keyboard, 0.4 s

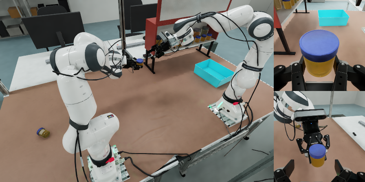R 100 572 1012, -86 47 -19, -22 0 98, 88. L 30 655 1002, 83 37 42, 45 0 -89, 53. Camera 950, 0 69 73, 100 -1 0

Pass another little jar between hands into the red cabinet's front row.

L> f1 x41
